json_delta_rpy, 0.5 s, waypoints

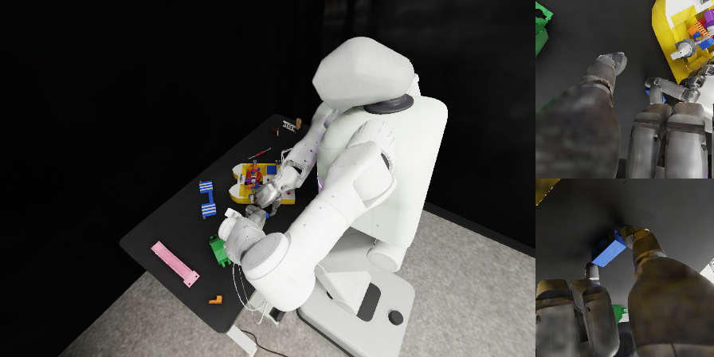R 321 143 20, 8 7 -99, -75 -65 -11, 47, tips -51 -69 199, -49 -128 200, -24 -79 96, -4 -83 91, 16 -88 80. L 344 247 110, 78 -39 -50, -51 -85 -14, 44, tips -48 68 199, -47 121 199, -25 76 100, -5 79 94, 14 83 85. Camera -22 656 935, 36 -57 -74, -84 -54 0

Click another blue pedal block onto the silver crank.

{"right": {"position": {"x": -0.4, "y": 0.9, "z": -3.2}, "rotation": {"roll": 0.0, "pitch": 0.0, "yaw": 0.5}, "grip": 0.41, "thumb": {"thumb_x": 1.8, "thumb_y": -3.3, "thumb_z": -0.7}, "index": {"index_x": 1.8, "index_y": 4.7, "index_z": -0.6}, "ring": {"ring_x": 0.1, "ring_y": 0.1, "ring_z": 0.1}, "little": {"little_x": -0.1, "little_y": -0.1, "little_z": -0.1}}, "left": {"position": {"x": 0.2, "y": -0.1, "z": 0.1}, "grip": 0.47, "thumb": {"thumb_x": 0.1, "thumb_y": 0.2, "thumb_z": 0.0}, "index": {"index_x": 0.1, "index_y": -0.2, "index_z": 0.0}, "ring": {"ring_x": 0.0, "ring_y": 0.0, "ring_z": -0.1}}}
